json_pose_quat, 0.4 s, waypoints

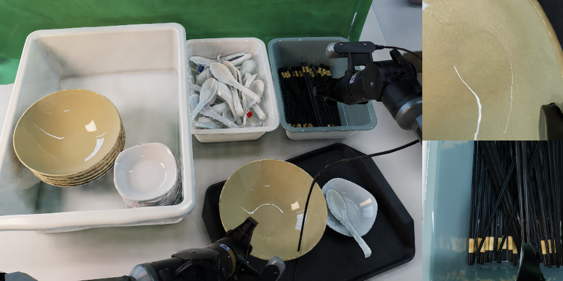R 494 -274 161, 52 1 -85, 2 -100 0, 39. L 184 -47 80, 38 -35 -86, -63 58 -52, 3. Camera 9 17 778, 52 -1 -86, -2 -100 0
{"right": {"position": [0.494, -0.274, 0.161], "rotation": [0.002, -0.962, -0.009, -0.272], "gripper": 0.039}, "left": {"position": [0.184, -0.047, 0.080], "rotation": [0.105, -0.388, 0.882, -0.247], "gripper": 0.003}}

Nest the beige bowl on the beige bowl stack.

{"right": {"gripper": 0.040}, "left": {"position": [0.184, -0.046, 0.096], "rotation": [0.103, -0.390, 0.882, -0.245], "gripper": 0.000}}
